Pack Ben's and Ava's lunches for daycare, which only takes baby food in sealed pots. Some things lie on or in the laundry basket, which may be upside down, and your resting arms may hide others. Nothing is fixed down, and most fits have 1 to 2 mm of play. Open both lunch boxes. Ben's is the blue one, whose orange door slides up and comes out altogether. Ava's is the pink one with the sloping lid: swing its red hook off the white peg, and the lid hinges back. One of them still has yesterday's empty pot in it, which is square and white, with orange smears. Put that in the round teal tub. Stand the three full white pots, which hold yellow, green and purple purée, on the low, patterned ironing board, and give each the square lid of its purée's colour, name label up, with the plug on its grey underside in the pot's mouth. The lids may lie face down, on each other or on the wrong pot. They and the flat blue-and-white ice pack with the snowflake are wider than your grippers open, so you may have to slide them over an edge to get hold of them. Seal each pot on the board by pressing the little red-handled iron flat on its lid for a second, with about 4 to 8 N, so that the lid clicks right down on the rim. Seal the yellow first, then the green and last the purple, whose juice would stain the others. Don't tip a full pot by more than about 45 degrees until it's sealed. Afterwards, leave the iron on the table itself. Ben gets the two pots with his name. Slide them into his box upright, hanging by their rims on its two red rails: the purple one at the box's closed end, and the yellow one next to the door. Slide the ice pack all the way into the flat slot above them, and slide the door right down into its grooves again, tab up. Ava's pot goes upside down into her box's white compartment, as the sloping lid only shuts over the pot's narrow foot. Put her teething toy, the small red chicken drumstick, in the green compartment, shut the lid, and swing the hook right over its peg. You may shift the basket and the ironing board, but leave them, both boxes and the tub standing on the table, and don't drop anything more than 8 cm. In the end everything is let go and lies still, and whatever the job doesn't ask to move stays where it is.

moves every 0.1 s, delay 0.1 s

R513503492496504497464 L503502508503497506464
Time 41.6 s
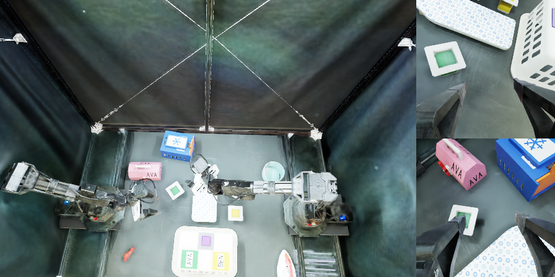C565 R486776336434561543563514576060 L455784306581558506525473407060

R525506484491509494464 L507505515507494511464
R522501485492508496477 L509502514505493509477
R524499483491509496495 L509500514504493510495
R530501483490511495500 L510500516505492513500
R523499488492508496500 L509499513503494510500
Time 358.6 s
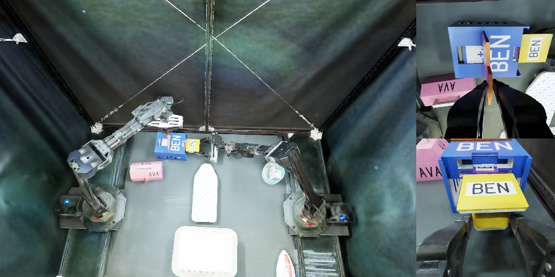C565 R490807382402519506506499600044 L460768383502600503600499497004

R497500498 L497504501
R498500497 L496505501
R498500497 L496505501
R499500498 L496505501
L497504501
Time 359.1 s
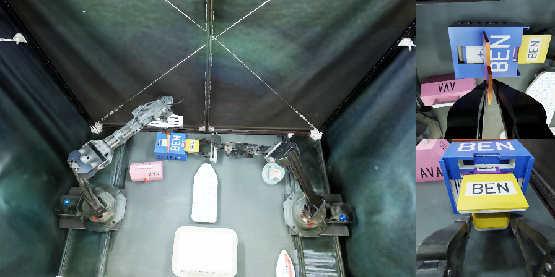C565 R489807381402520506506500600044 L460768383502600503600499497004

L497505501
L497504501
L497504501
L497504501
L497505501
L496505501
L497504501
R499500500 L497504501
R498500500 L497505501
R496499500 L497505501
R495499500 L496505501
R494499500 L497504501
R493500500 L497504501
R494500500 L497504501
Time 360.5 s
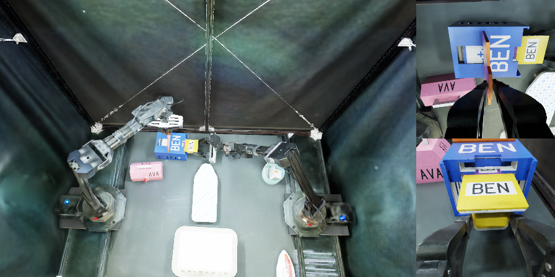C565 R488807381402520506506500600044 L460768383502600503600499497004

R496501500 L497504501
R498500500 L497505501
L497505501
L497504501
L497504501
L497505501
L497504501
L497505501
L497504501
L497505501
L497505500
L497504501
L497504501
L497504501
L497504501
L497504501
L497505501
L497504501
L497504501
L497505501
R493500501 L496505501
R487499501 L497504501
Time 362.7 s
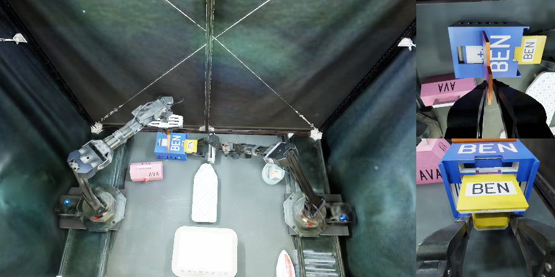C565 R486807381402519506506500600044 L460768383502600503600499497004

R483500500 L497504501
R481500500 L497504501
R481500501 L497504501
R481500501500501500490 L497504501
R488500501 L497504500
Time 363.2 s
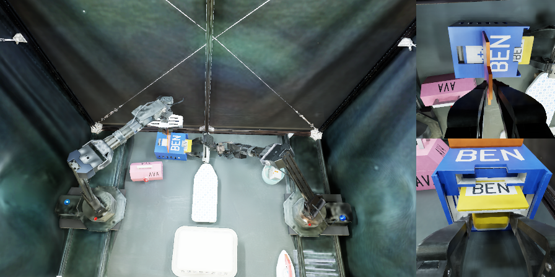C565 R478807381402519506506499600044 L460768383502600503600499497004

R490500501 L497504501
R489500501 L497504501
R489500502 L497504501
R492500501 L497505501
R494500501 L497505501
